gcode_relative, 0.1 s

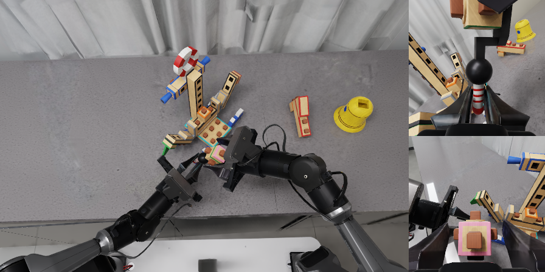R 248 -27 234, 38 78 -50, 90 -44 0, 71. L 271 16 148, 75 -64 -12, -61 -63 -48, 12. Camera -6 -8 888, 42 1 -91, -2 -100 -2

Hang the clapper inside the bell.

T1 G91 G1 X-5.0 Y-11.5 Z6.1 A-0.1 B0.0 C-0.1 S72.1
T2 G91 G1 X0.0 Y0.0 Z0.0 A-0.1 B0.0 C0.0 S0.0
